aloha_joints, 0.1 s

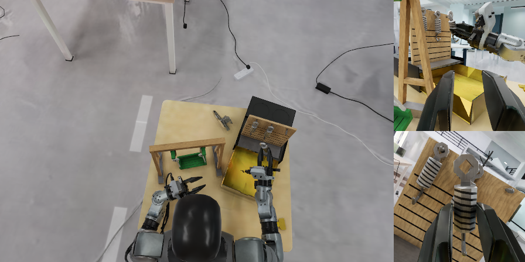R joints -11 -31 1 -5 -3 -12 -15, 351 -233 192, 96 0 29, -15 -85 50, 20. L joints -6 19 -15 -4 -28 -17 -54, 227 -2 131, 36 -89 27, -93 -37 2, 26. Camera 9 22 1073, 42 1 -91, 7 -100 2
[-0.107, 0.339, -0.265, -0.070, -0.489, -0.298, -0.951, 0.32, -0.186, -0.535, 0.013, -0.096, -0.055, -0.213, -0.253, 0.24]

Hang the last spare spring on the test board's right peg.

[-0.107, 0.339, -0.265, -0.070, -0.489, -0.298, -0.951, 0.32, -0.298, -0.462, -0.092, 0.021, 0.160, -0.230, -0.191, 0.00]
